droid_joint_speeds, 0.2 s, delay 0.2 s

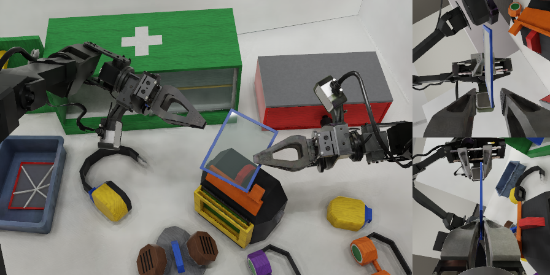R joints 6 12 53 -87 -80 92, 248 -52 224, 0 99 -12, 39 -11 -91, 3. L joints -9 27 12 -68 98 -109, 311 40 250, -51 -84 -19, 49 -10 -87, 24. Camera -104 59 826, 55 -4 -83, -7 -100 0

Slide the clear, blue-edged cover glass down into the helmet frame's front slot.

[0.00, -0.01, 0.00, 0.00, 0.00, -0.01, 1.00, 0.01, 0.01, 0.02, -0.01, 0.01, 0.00, 0.64]
